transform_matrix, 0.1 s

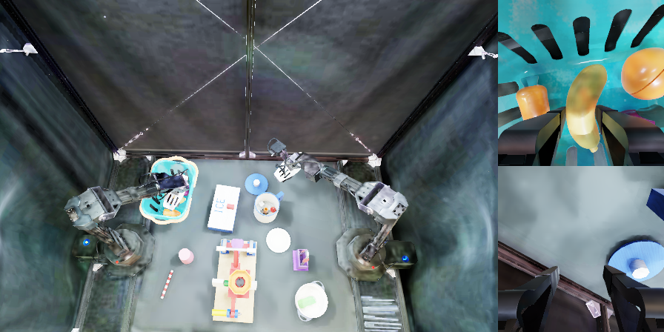R 319 -156 89, 22 18 -96, -66 75 -1, 48. L 206 300 46, 7 30 -95, 96 -28 -2, 28. Camera -229 5 1247, 44 -1 -90, 2 -100 2
right matrix: -0.720 -0.656 0.225 0.319 -0.632 0.754 0.178 -0.156 -0.286 -0.014 -0.958 0.089; gripper: 0.048
left matrix: 0.274 0.959 0.072 0.206 0.911 -0.283 0.300 0.300 0.308 -0.017 -0.951 0.046; gripper: 0.028

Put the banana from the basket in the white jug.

right matrix: -0.717 -0.655 0.238 0.320 -0.624 0.756 0.199 -0.154 -0.310 -0.006 -0.951 0.102
left matrix: 0.284 0.956 0.079 0.210 0.905 -0.294 0.308 0.304 0.317 -0.016 -0.948 0.089; gripper: 0.000
